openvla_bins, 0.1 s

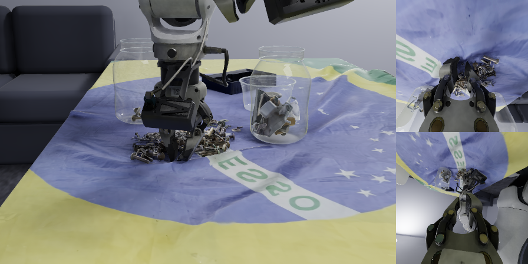R 37 -132 506, -1 58 82, -93 29 -21, 13. L -28 34 755, 0 95 30, -97 -7 23, 12. Camera 266, 0 -96 -29

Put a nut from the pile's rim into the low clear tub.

128 128 128 128 128 128 32 128 128 128 128 128 128 24
